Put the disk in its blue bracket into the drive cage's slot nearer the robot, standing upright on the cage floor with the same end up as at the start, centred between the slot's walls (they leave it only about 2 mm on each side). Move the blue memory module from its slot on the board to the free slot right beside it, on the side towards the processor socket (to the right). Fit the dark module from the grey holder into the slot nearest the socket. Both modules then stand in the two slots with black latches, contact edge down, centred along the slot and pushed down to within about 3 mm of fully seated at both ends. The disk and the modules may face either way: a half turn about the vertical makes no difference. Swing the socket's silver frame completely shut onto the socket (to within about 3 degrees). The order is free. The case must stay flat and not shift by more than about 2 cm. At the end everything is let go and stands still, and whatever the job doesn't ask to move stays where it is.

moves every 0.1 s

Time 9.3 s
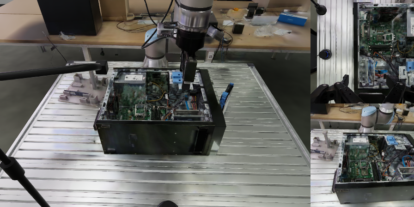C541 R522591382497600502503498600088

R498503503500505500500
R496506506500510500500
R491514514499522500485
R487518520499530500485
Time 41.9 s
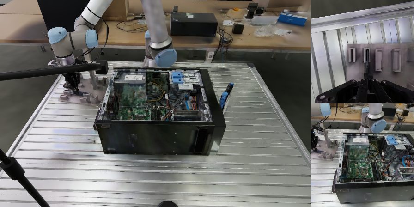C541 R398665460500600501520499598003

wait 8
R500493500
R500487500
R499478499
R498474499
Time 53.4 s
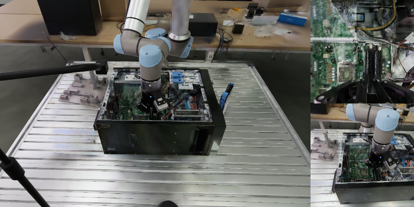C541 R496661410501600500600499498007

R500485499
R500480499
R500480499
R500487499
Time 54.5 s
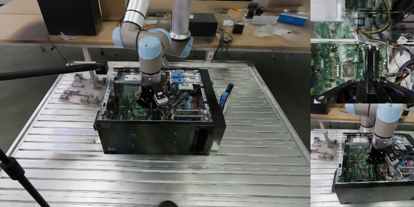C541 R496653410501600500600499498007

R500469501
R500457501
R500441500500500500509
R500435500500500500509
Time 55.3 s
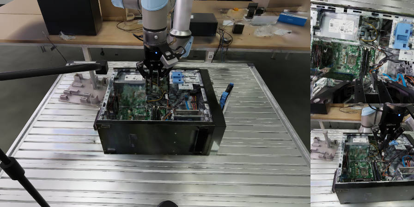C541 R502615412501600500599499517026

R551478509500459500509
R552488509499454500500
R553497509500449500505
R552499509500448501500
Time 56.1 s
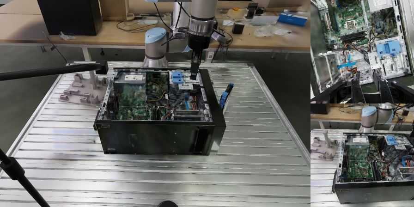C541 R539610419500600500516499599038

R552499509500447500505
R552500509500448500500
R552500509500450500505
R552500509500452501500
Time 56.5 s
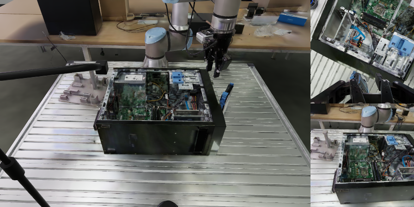C541 R556609422501600501460500592043

R552503509500458501505
R551506509500463501500
R539521506500472500500
R528533504500478500500
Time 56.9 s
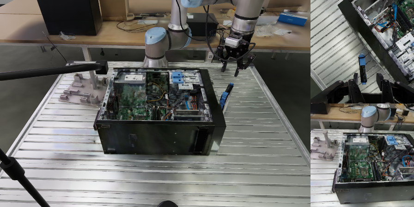C541 R574613425500600501420500560048

R512535502500489500500
R505526501500496500500
R500512500
R500506500
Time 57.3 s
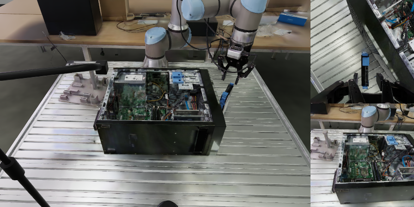C541 R576621426500600500416500555048

hold
hold
R500506500
R500512499500499500500
R500521499500498501495
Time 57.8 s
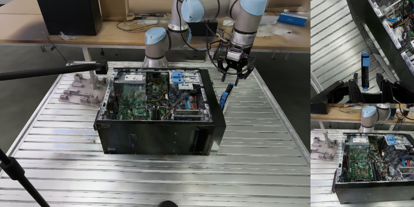C541 R577624425500600500416500554048

R500526499500498501495
R500525500500499501495
R500522500
R500517500
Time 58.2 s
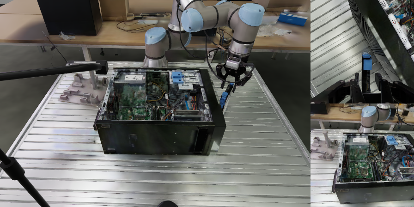C541 R577631425500600500415499553043

R499515500
R499508500
R499504500
hold
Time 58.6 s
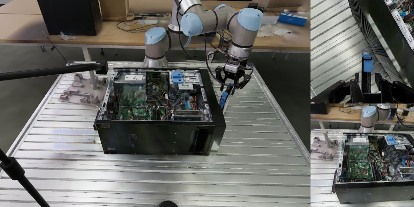C541 R577635425500600500415499553043

hold
R499501500500500500494
R499501500500500500494
R500501500500500500460
R500500500500500500463
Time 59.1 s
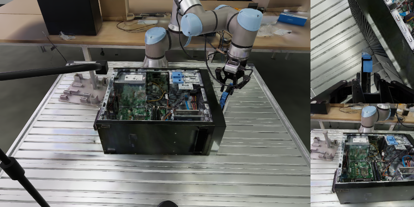C541 R577635425499600500415499553031

R500500500500500500464
R500500500500500500475
R500500500500500500475
R500500500500500500475
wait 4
R500496500
R500492500
R500479500
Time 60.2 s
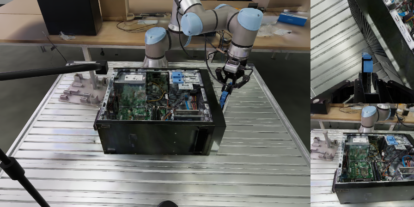C541 R576634426499600501415499553026

R500469499
R501453499
R501444500
R501432499
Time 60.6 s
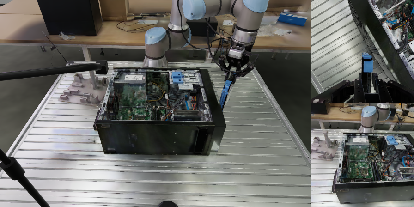C541 R577621425499600501415499553026

R500429500
R500428499
R500429500
R501439500
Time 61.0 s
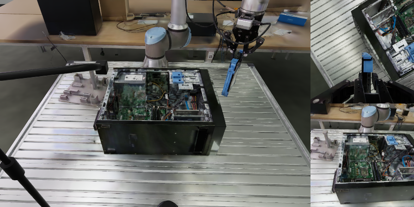C541 R576593425499600501415499553026

R501447500
R500465500
R500475500
R500490500
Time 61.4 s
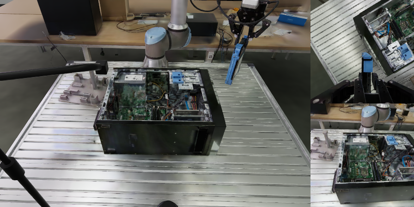C541 R577581425499600501415499553026

R500495500
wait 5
R497499497500502500490
R494499495500505500490
R484499487500511500490
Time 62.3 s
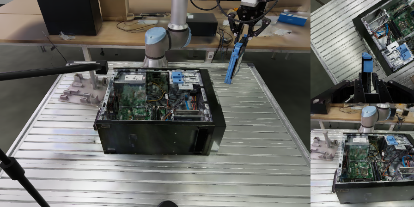C541 R575580424499600500417499556026

R477500483500515500490
R465500473500521499490
R459501469500526499490
R449501461500532499490
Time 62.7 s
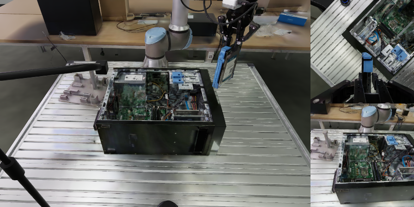C541 R565580416500600500432500573026

R445501458500536500490
R441501454500538500490
R441501454500538500490
R446505458500536499490
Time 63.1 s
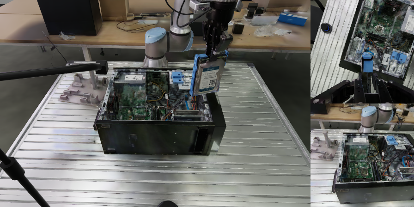C541 R542580399500600500477500597026

R452509463500535499490
R469521476500522499490
R481529484500510500490
R494528495
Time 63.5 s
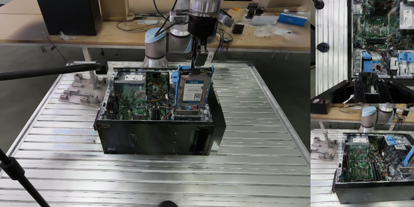C541 R531587390500600500502500600026

R497520497
R500510500
R500505500
hold
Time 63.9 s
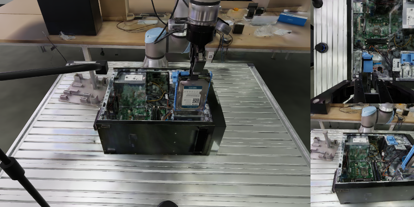C541 R530591390500600500502500600026

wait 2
R500503500
R500506500
R500509500
R500510500
R500510500
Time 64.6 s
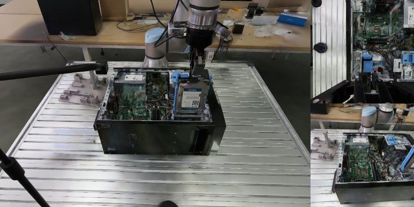C541 R530594390500600500502500600026

R500510500
R500509500
R500509500
R500509500
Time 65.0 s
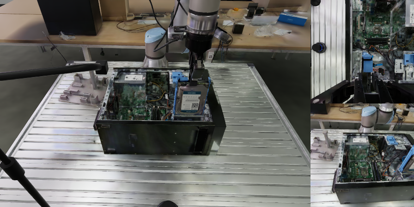C541 R530597390500600500502500600026

R500510500
R500511499
R500512499
R500519499
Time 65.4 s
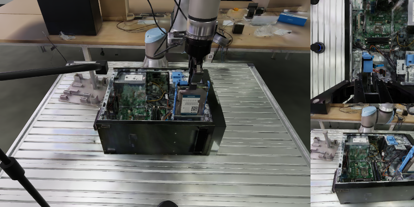C541 R530601390500600500502500600026

R500525500
R500530500
R500531500
R500532500
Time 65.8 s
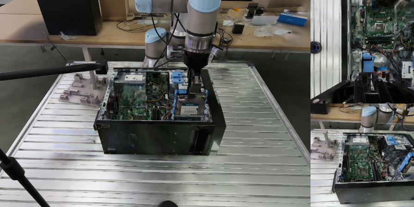C541 R530611390500600500502500600026

R500532500
R500531500
R500531500
R500526500
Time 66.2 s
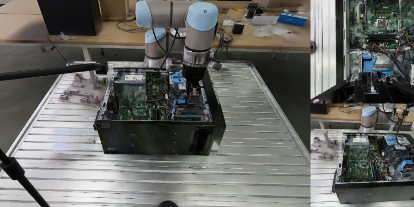C541 R530622390500600500502500600026

R500521500
R500515500
R500513500
R500510500
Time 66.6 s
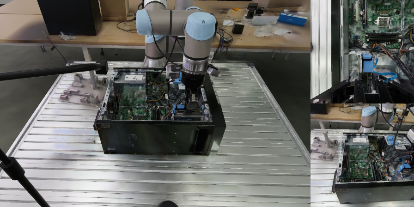C541 R530627390500600500502500600026

R500509500
R500506500
R500503500
hold
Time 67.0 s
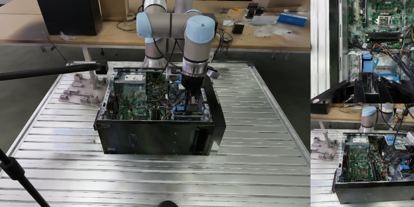C541 R530630390500600500502500600026

hold
R500500500500500500514
R500500500500500500511
R501500500500500500511
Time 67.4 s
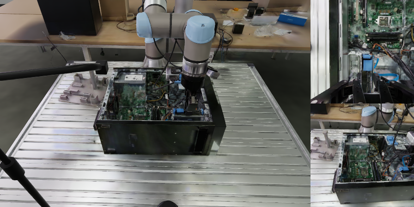C541 R530630390500600500502500600035

hold
hold
R500499500
R500494500
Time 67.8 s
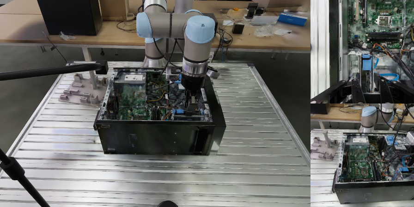C541 R530629390500600500502500600037

R500489500
R500474500500500500516
R500463500500500500516
R500455500500500500528
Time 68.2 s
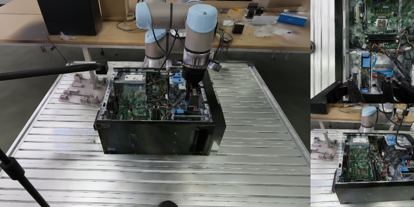C541 R530620390500600500502500600052

R500456500500500500515
R500466500500500500516
R500476500500500500505
R500489500
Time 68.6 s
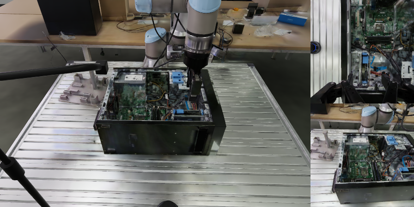C541 R530609390500600501502499600070

R500494500
hold
hold
hold
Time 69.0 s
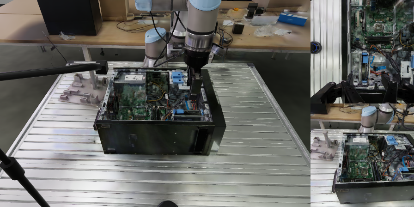C541 R530609390500600501502499600070

hold
hold
hold
hold
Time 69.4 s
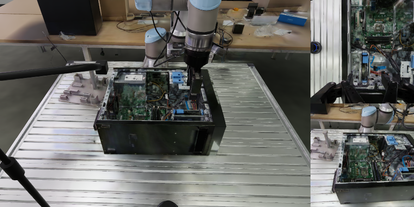C541 R530608390500600501502499600070

hold
hold
hold
hold
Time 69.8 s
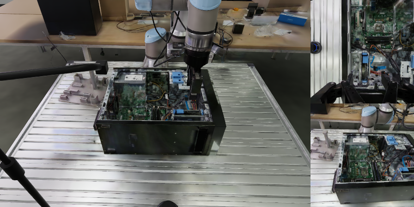C541 R530608390500600501502499600070

done
